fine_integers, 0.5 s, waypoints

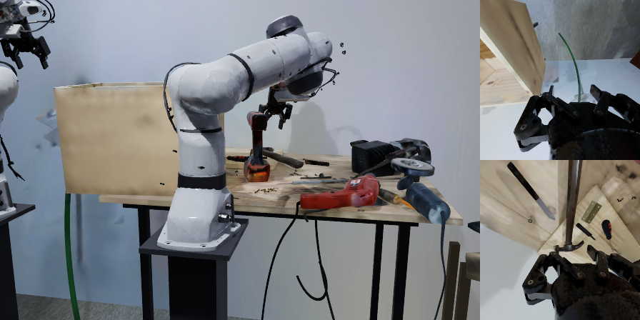R 777 -377 138, 20 17 -97, -63 78 1, 71. L 347 362 374, 45 0 -89, 1 100 0, 88. Camera -1020 -593 389, 96 19 -21, 19 -98 0
77659,-37748,13757,-9595,27282,1384,7147,34676,36165,37383,83,26763,-36,8776

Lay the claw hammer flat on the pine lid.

77772,-37484,14195,-9551,27189,1478,8746,34676,36164,37383,83,26763,-36,8780
